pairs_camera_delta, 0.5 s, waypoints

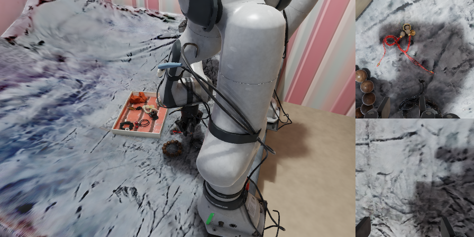R 105 -375 1276, -1 76 66, 30 -62 72, 89. L 51 62 1008, 1 77 64, 82 -37 44, 41. Camera 767, 0 -76 -66

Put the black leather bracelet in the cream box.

R: position x=+0 y=+0 z=+0 grip=+1 | L: position x=+60 y=+10 z=-8 rotation rx=+1.1 ry=+12.7 rz=+11.1 grip=+1
